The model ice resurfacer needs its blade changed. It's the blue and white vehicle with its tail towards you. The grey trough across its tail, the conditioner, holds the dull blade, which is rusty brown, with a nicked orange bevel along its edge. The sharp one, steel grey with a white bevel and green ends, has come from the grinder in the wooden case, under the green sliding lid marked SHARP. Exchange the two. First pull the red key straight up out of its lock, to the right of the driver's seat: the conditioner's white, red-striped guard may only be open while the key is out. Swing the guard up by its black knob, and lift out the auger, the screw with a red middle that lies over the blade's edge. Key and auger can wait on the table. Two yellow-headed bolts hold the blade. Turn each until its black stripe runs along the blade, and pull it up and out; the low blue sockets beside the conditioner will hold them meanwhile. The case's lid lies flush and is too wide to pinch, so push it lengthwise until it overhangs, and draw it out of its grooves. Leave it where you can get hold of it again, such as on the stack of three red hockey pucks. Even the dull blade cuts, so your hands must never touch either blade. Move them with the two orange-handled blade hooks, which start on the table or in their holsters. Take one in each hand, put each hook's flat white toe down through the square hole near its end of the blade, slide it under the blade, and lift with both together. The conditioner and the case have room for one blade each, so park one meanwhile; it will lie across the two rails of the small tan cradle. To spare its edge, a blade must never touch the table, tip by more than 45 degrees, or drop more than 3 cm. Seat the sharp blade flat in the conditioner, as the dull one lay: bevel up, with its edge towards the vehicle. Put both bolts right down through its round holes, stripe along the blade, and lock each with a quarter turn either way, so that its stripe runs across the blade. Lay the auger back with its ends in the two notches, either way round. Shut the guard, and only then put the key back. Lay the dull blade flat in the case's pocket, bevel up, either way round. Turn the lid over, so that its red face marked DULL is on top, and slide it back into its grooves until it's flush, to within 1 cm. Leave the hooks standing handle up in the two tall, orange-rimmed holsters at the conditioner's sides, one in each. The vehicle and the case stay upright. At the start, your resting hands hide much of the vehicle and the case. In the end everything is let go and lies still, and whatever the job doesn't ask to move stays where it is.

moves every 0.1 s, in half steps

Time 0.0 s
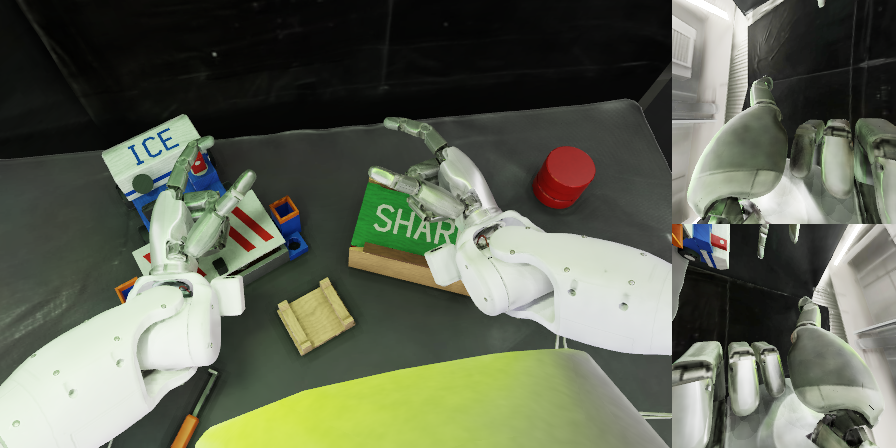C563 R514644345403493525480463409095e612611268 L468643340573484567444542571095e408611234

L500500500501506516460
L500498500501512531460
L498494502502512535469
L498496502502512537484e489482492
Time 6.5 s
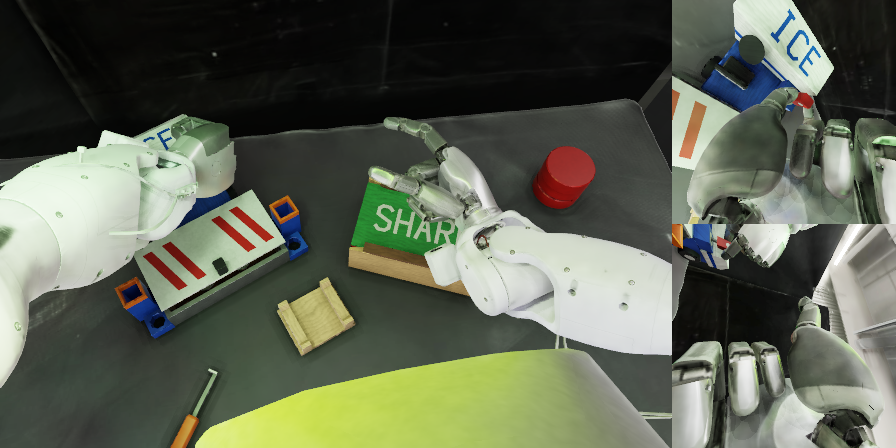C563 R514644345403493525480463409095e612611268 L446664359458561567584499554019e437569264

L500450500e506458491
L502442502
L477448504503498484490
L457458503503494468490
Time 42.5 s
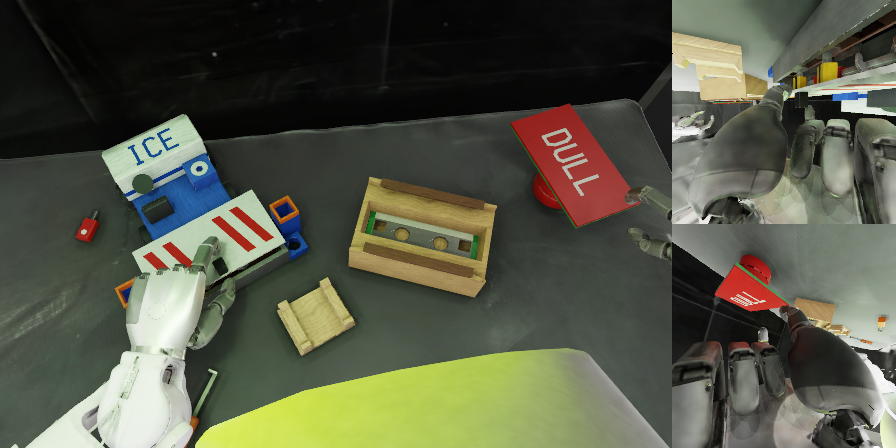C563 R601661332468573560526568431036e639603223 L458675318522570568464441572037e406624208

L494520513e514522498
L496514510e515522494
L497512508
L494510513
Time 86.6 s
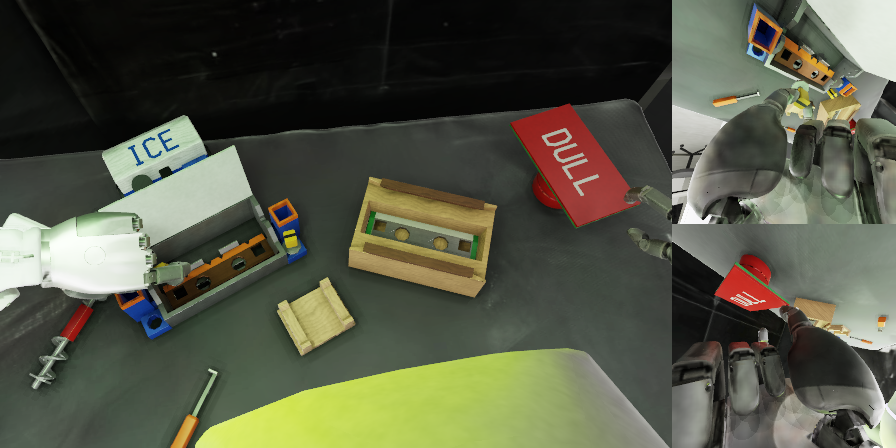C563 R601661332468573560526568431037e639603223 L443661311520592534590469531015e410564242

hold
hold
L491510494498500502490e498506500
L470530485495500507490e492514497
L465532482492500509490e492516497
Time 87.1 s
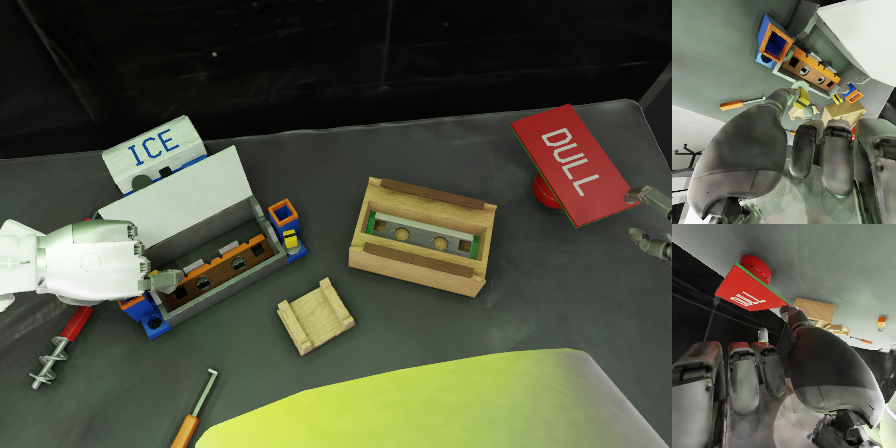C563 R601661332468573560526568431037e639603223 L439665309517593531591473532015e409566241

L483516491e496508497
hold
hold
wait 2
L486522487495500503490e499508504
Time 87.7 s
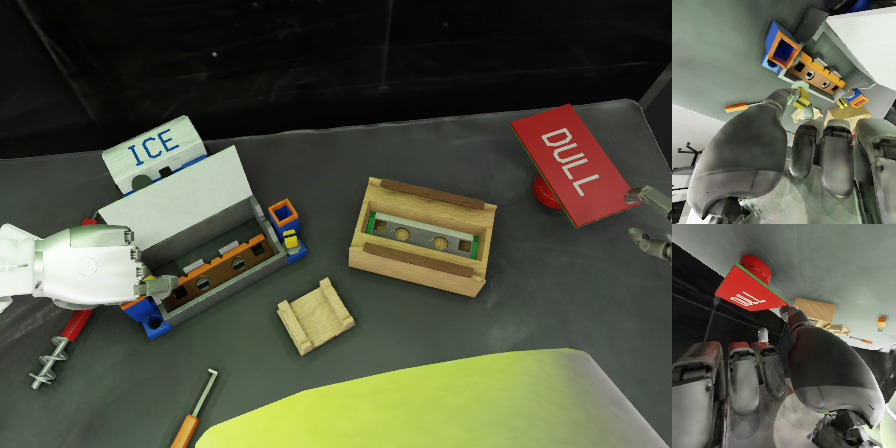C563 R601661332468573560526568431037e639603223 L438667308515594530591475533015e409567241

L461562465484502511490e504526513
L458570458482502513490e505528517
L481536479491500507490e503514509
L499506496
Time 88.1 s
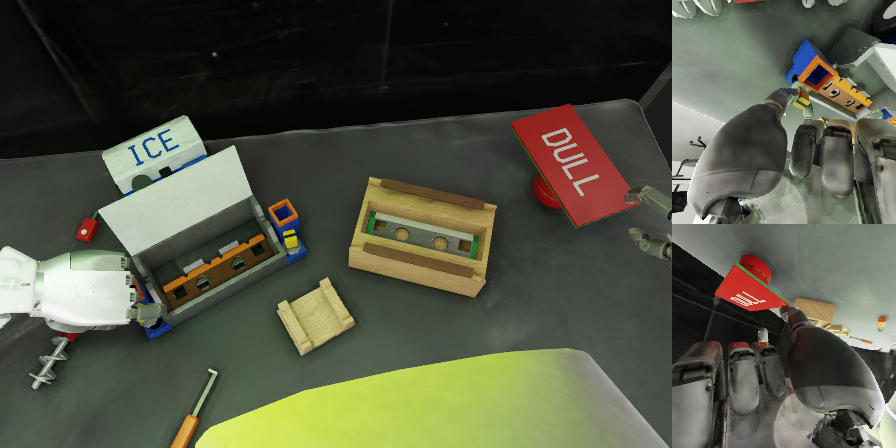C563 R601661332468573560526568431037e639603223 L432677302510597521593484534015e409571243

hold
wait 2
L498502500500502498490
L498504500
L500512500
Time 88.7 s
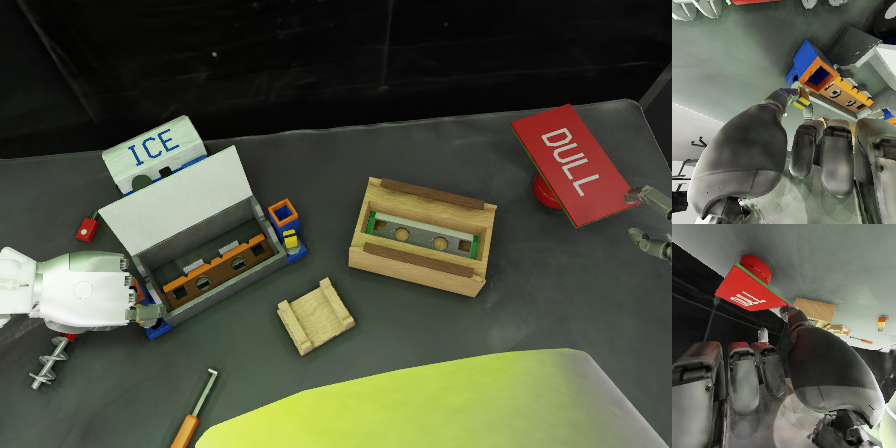C563 R601661332468573560526568431037e639603223 L431677302510597521593483533015e409572244

L502520500
L504522501497502508490
L508518503492502513490e508506512
L508512503492500511490e505504507
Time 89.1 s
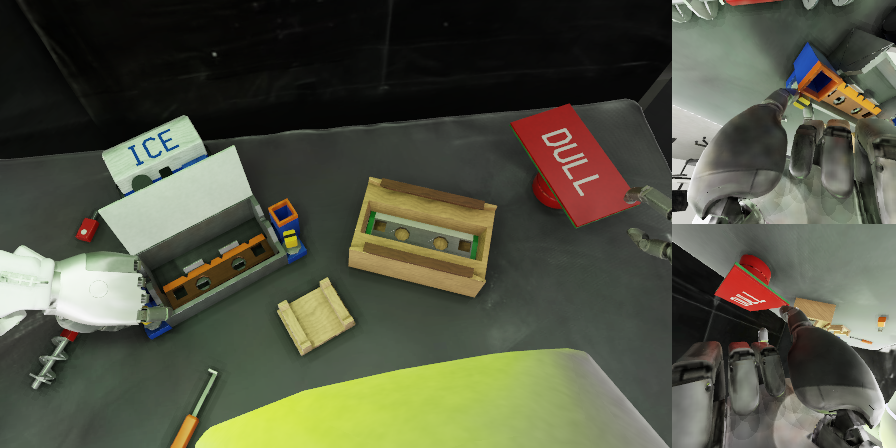C563 R601661332468573560526568431037e639603223 L432681303505598518594490533015e411574246

L504510501494500509490
L502506500
hold
L500502500500500500520
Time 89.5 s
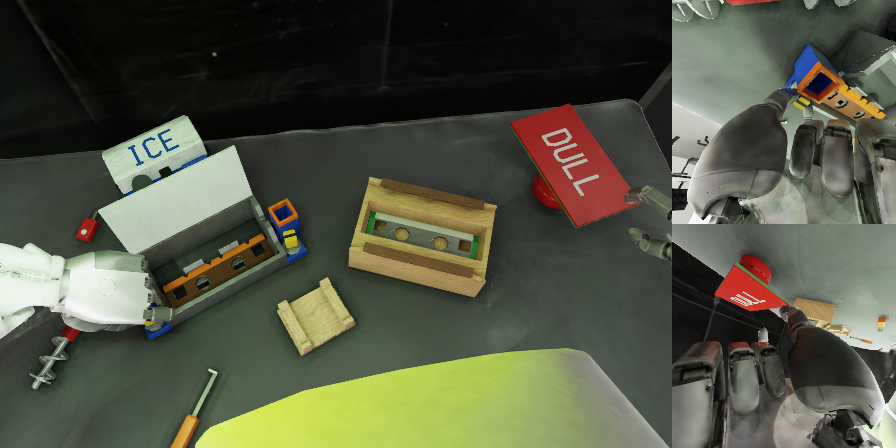C563 R601661332468573560526568431037e639603223 L432682303502599516594493533016e411574247

L500502500500500500520
L500500500500500500514
hold
hold
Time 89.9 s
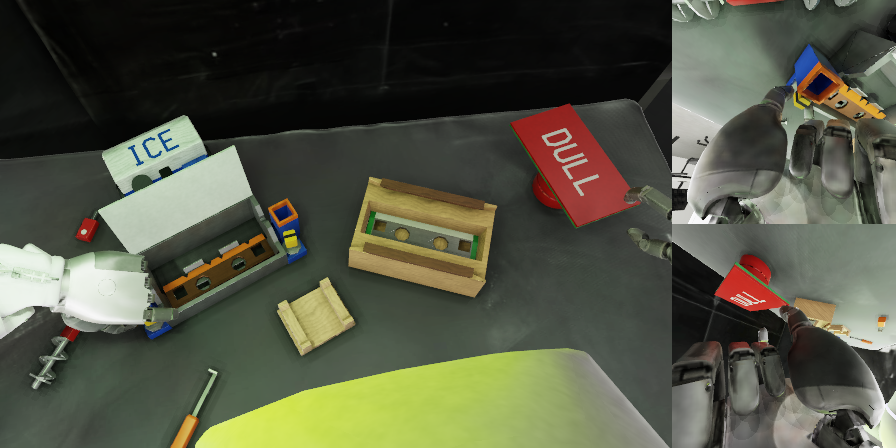C563 R601661332468573560526568431037e639603223 L432682303502599516594493533030e411574247

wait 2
L502496500
L500492500
L498484498
L500476498
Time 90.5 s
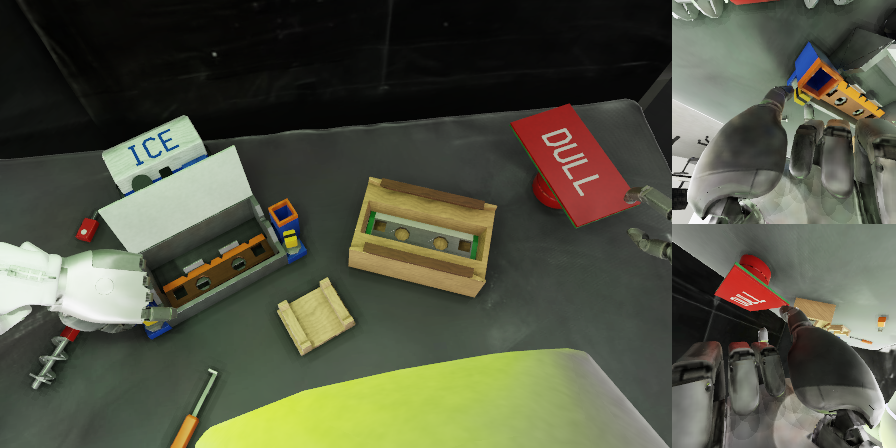C563 R601661332468573560526568431037e639603223 L432680303502599516594493533030e411572246

L500470500
L498466498
L498466500
L500466502
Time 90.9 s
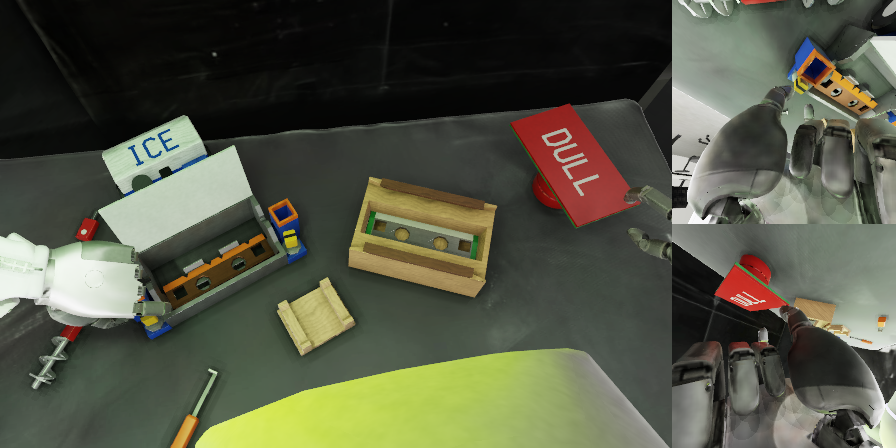C563 R601661332468573560526568431037e639603223 L432674302502599516594493533030e410568243

L500478498496484497500
L501492496495468493500
L501496496493464493500
L499496496493464495500e498484489
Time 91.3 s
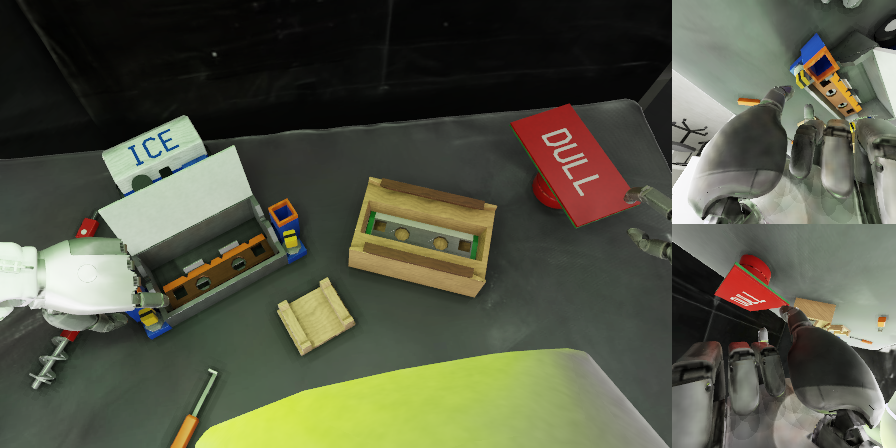C563 R601661332468573560526568431037e639603223 L433671302503599512586492551030e408565239

L499496496493464495500e499482492
L500496498493464495500
L501496496493464495500
L501496496493464493500
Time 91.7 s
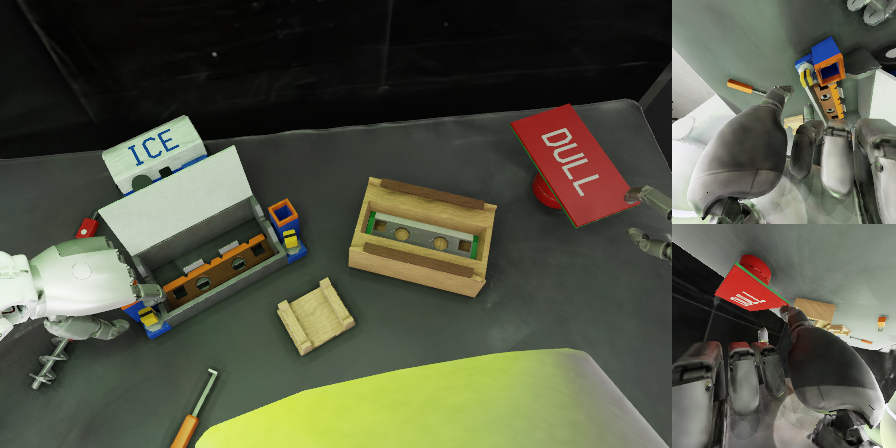C563 R601661332468573560526568431037e639603223 L433670301504600507568492573030e407563236

L501496496493462493500
L499496496493462495500
L498494498493464495500
L501496496493464493500
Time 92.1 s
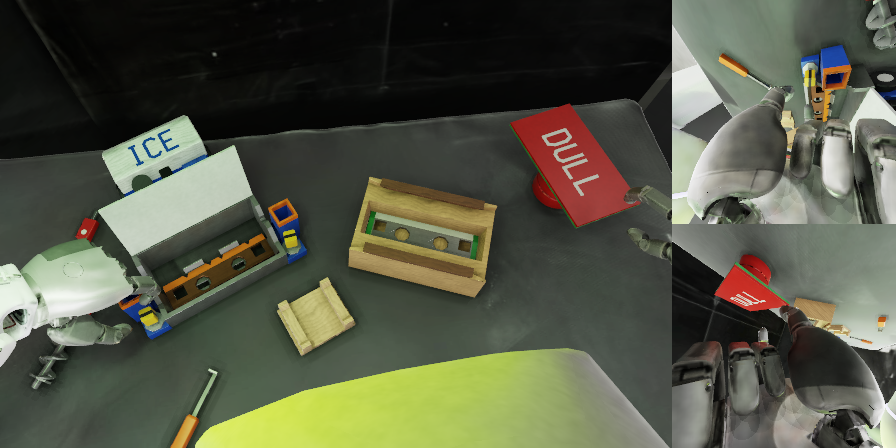C563 R601661332468573560526568431037e639603223 L433669299508600503541494591030e404561231

L501496496493464493500
L499496496493464495500e496492485
L501496496493464495500e498492488
L501496496493464495500
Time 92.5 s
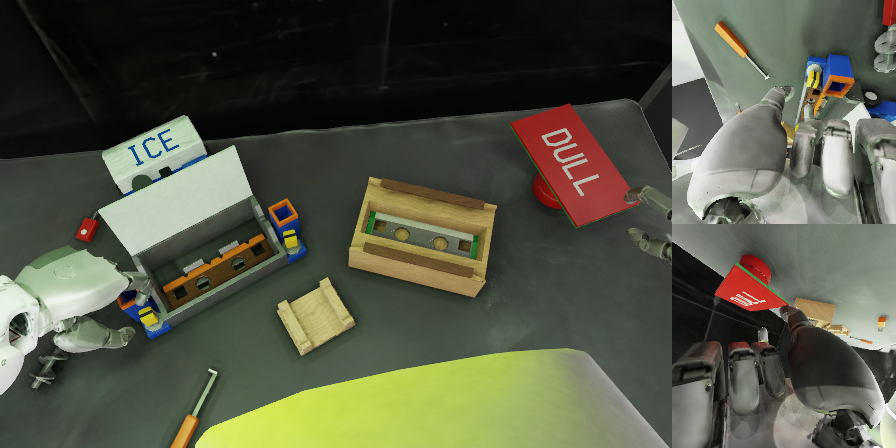C563 R601661332468573560526568431037e639603223 L433669298511599500518498598030e403560228

L499496496493464495500
L501496496493464493500
L501496496493464493500
L501496496493464495500
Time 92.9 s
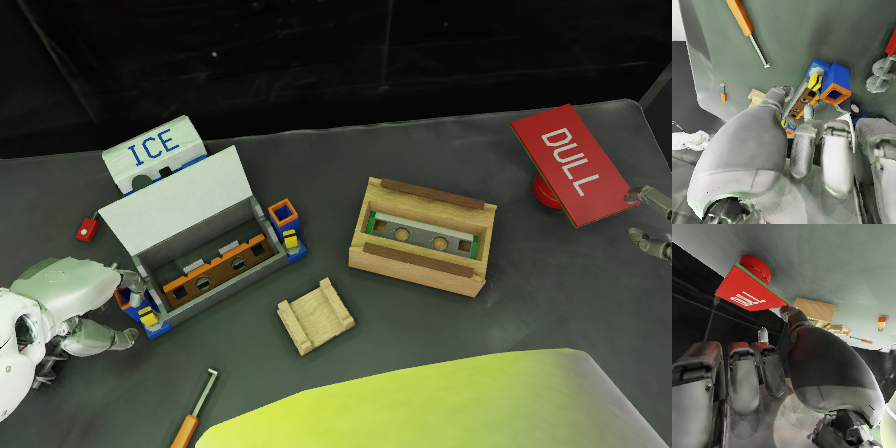C563 R601661332468573560526568431037e639603223 L433668297517599498486504599030e401560224

L501496496493464495500
L501496496493464495500
L501496496493464493500
L501496496493464493500
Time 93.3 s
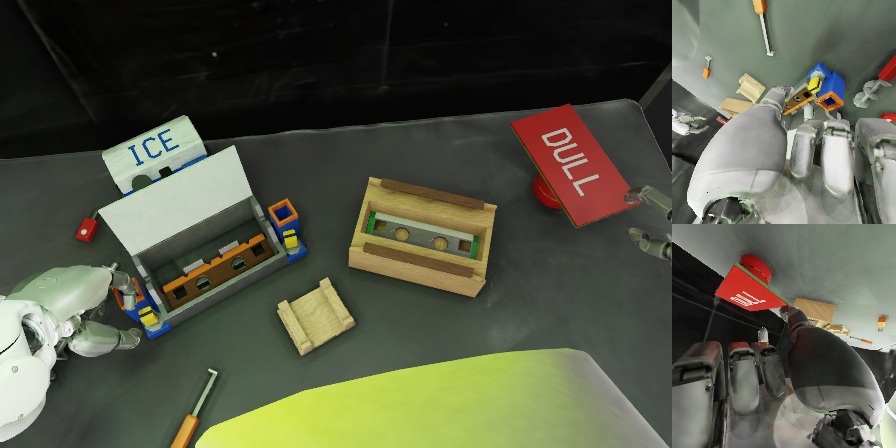C563 R601661332468573560526568431037e639603223 L433667296522598498460510591030e400561221

L501496496493464495500
L501496496493464495500
L501496496493464493500
L501496496493464493500e510484512
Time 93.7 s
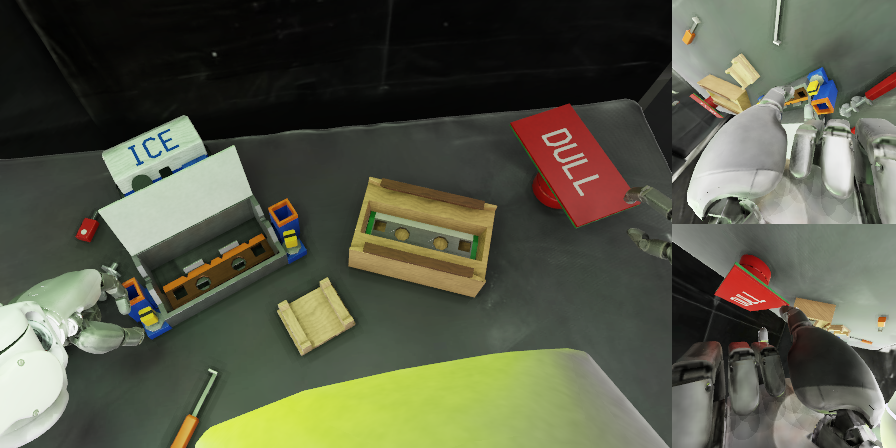C563 R601661332468573560526568431037e639603223 L433666295527596500437518576030e400561220

L501498496493464495500e516476523
L501496496492466497500
L501496496493464495500
L501496496493464493500e515482521
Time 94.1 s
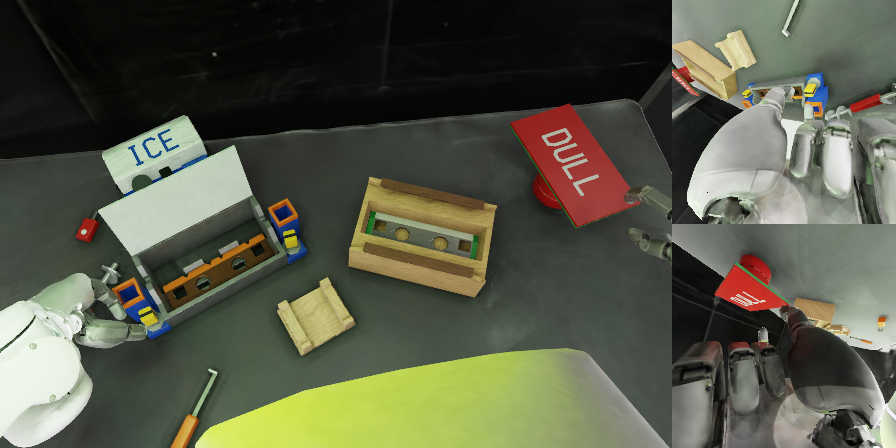C563 R601661332468573560526568431037e639603223 L433665294531595502420525554030e402559223

L501498494493464493500e522472526
L500496498493466495500
L501496496493464495500
L501496496493464495500e535466534
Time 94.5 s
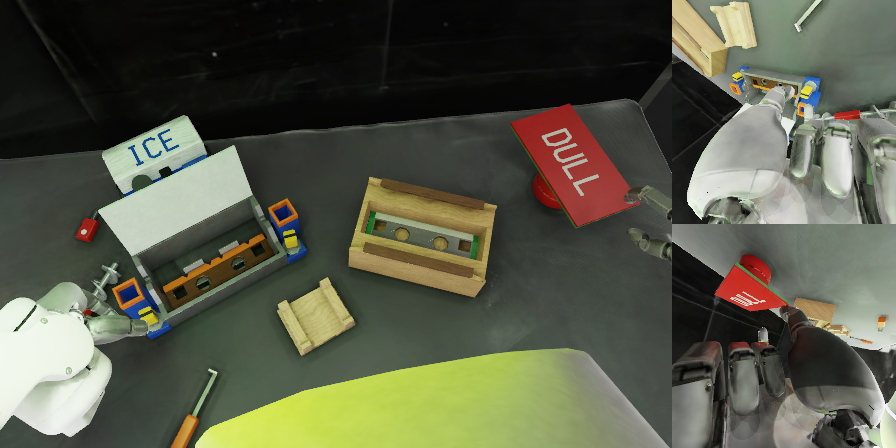C563 R601661332468573560526568431037e639603223 L434665293535594506409532528030e406554228

L500498498496482497500e525478522
hold
hold
hold
L498500500498498500500e502500502
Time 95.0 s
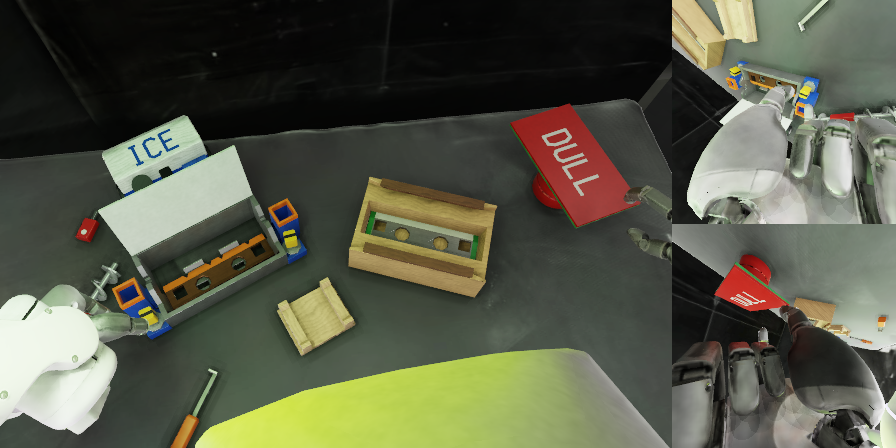C563 R601661332468573560526568431037e639603223 L434665293535594507408532524030e409551231

L499504494496494497500e500500500
L500508488495490495500e498502498
L497512481493486491500e494506497
L498516475492482488500e493506495
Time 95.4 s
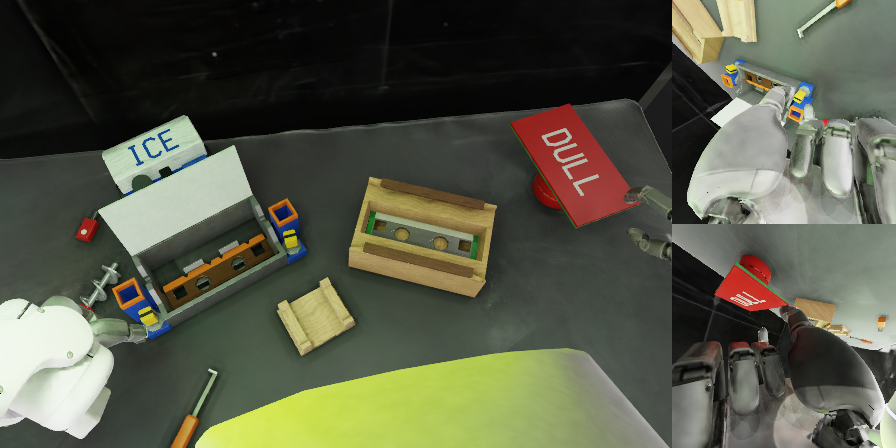C563 R601661332468573560526568431037e639603223 L434666290539592506409538514030e408552230

L499518471488478486500e493508495
L500522465487472484500e491510494
L504522462485468481500e489512492
L507522461483466479500e489512492
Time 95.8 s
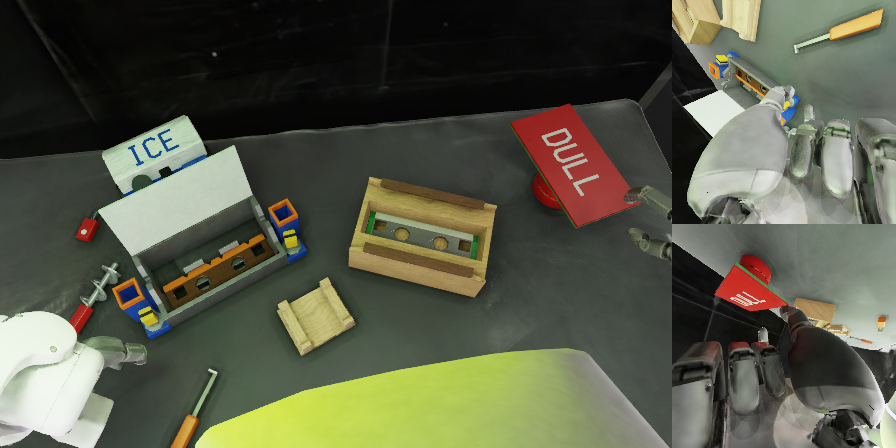C563 R601661332468573560526568431037e639603223 L434670283548587506413549493030e407553229

L507524457483464479500e489512490
L512524455482462477500e488514490
L514522456480458474500e488516488
L517518458480454474500e486516486
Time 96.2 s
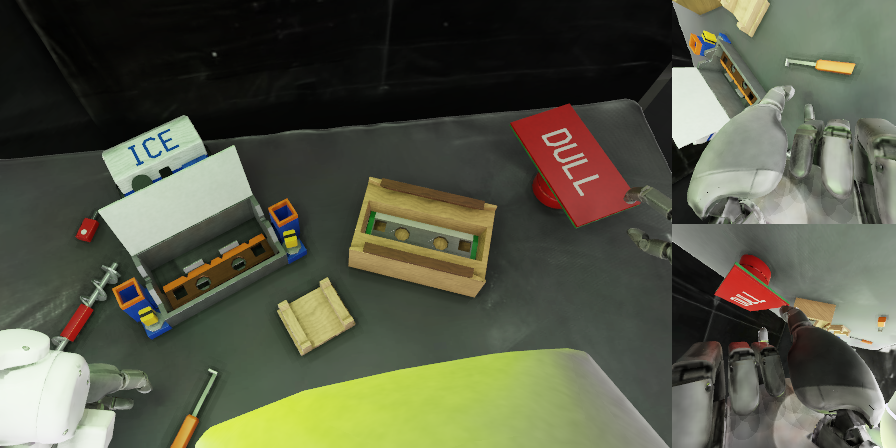C563 R601661332468573560526568431037e639603223 L437675273562577512433561457030e404557226

L521516461480454474500e486516486
L520516463480452474500e488516486
L522514465480450472500e488516486
L524512467480448472500e489518484
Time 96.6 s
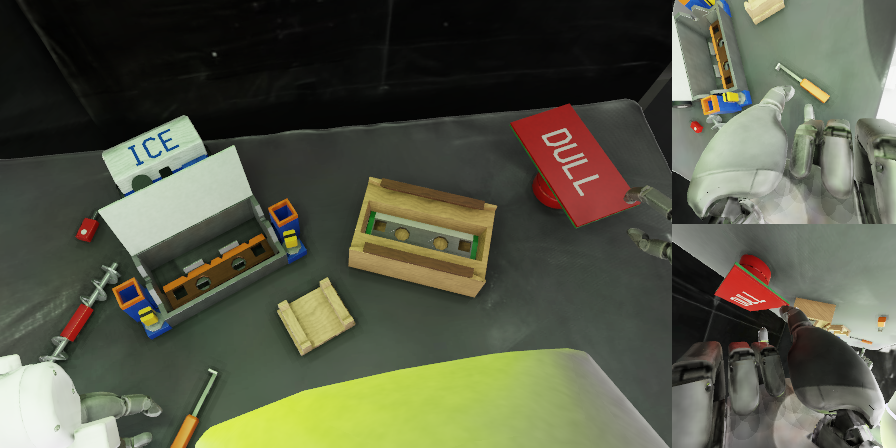C563 R601661332468573560526568431037e639603223 L442678265570566526469562428030e401560223

L523510473480448474500e489518484
L522508477478448474500e489518484
L521506481478446474500e489518484
L519506485480446474500e489518482
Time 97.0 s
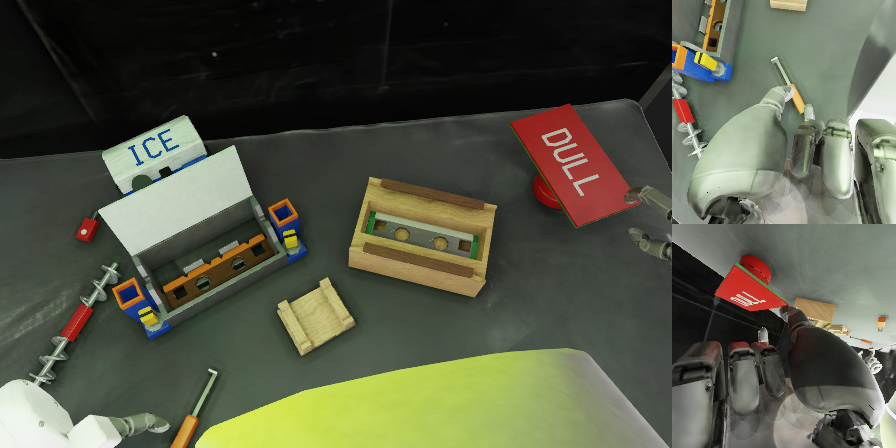C563 R601661332468573560526568431037e639603223 L447680261568558545514550415030e399564220

L514506488482448477500e491518482
L512506492479448478500e490518484
L509506495479450478500e492518485
L505506497481452481500e492516485
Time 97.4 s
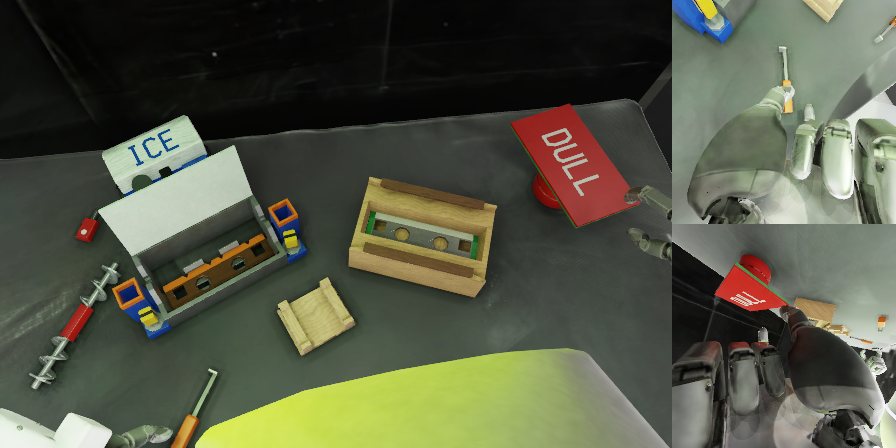C563 R601661332468573560526568431037e639603223 L450681259556556561554532422030e397568216

L502506498483454481500e492516485
L500508498483456483500e494516485
L498508498484458485500e494514487
L496508499484462485500e496512487
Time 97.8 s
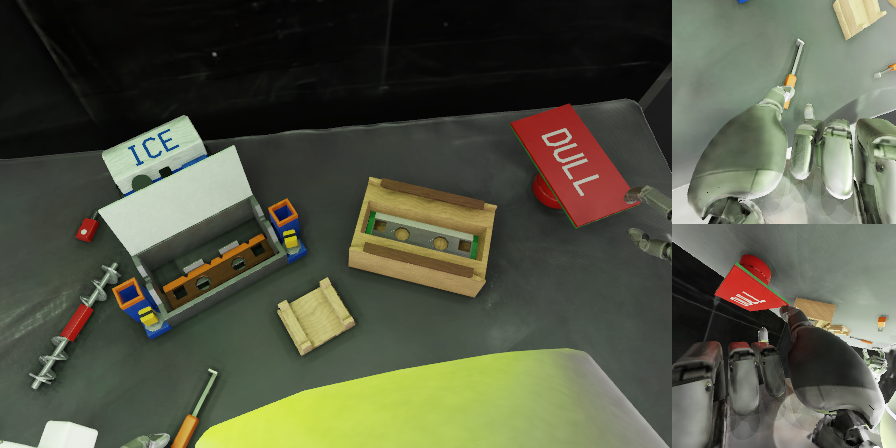C563 R601661332468573560526568431037e639603223 L449682259541558570580514441030e396570213

L496508499486466487500e496512489
L494510497488468490500e496510489
L494508499489472490500e498510489
L494506499491478492500e497508491
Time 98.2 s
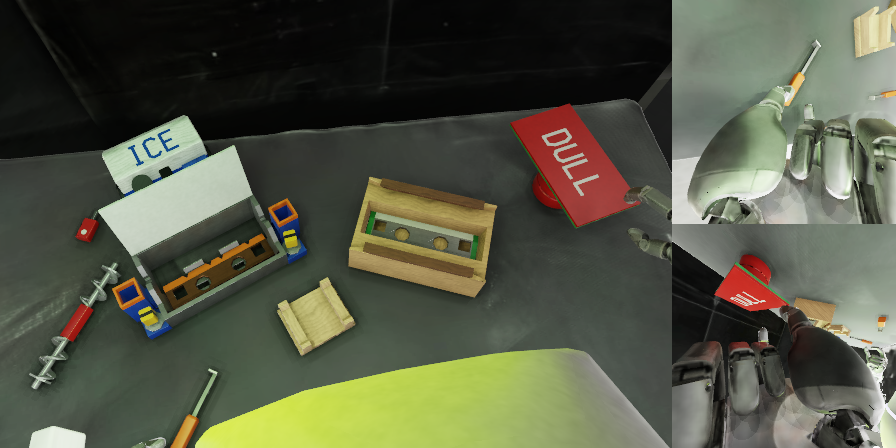C563 R601661332468573560526568431037e639603223 L448684259531561573591504458030e395572211

L494506497493482495500e499506494
L496504499495488495500e499504496
L498502500496494497500e498504498
Le500502498
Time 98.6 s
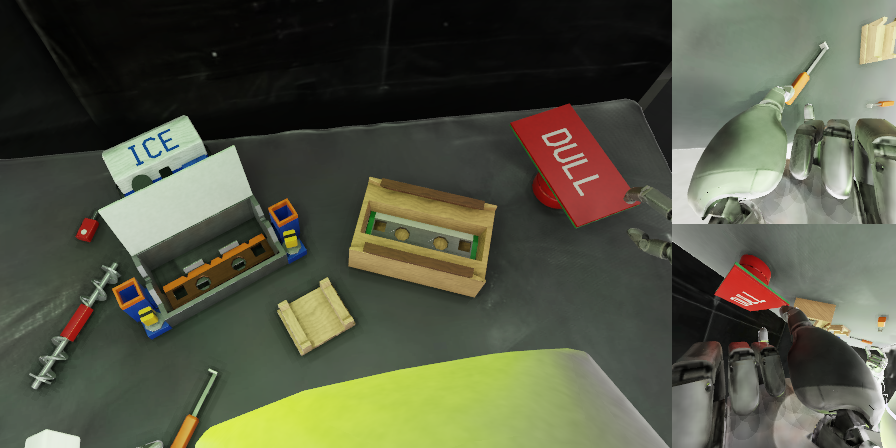C563 R601661332468573560526568431037e639603223 L447685259526564573594499467030e395574210

hold
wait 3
L501512504500502500500
L501522508500506500500
L499522504e494540475
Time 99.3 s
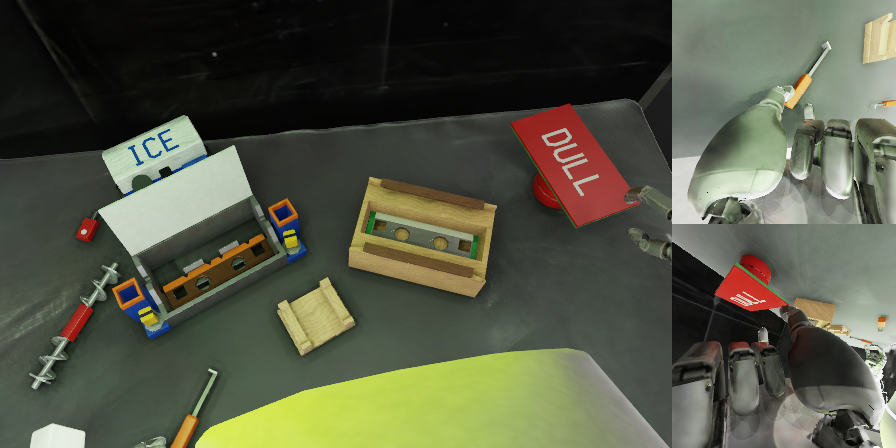C563 R601661332468573560526568431037e639603223 L447687260527564572594499465030e394576210

L501520504500504500500e495534481
L499520506500506500500
L502516502
L502512502
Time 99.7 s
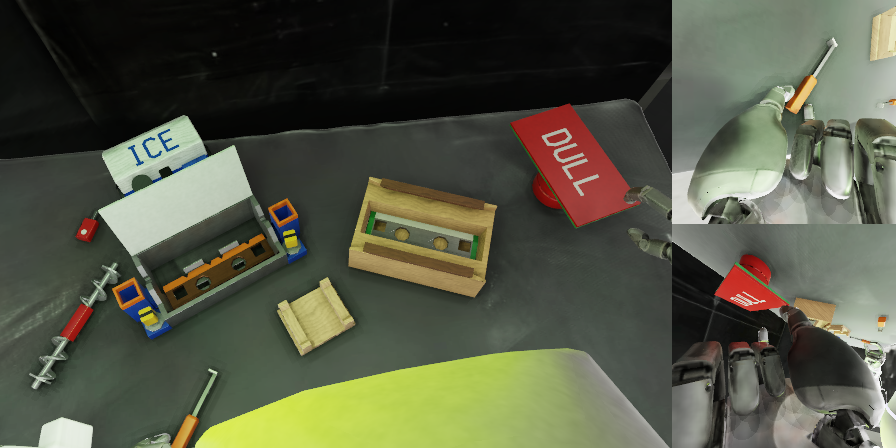C563 R601661332468573560526568431037e639603223 L447691261530564571593499462030e394581210

L500508502500502500500e499514492
L500504502e497516481
L498502498500500500468
L500500498500500500468
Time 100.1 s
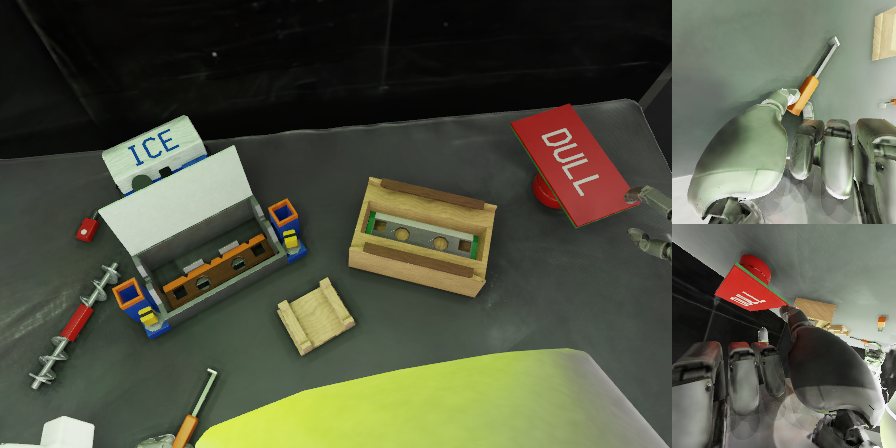C563 R601661332468573560526568431037e639603223 L447692262530564571592499461014e394583208

L500500500500500500489
L500500500500500500489
L500500500500500500489
L500494500
L500488500
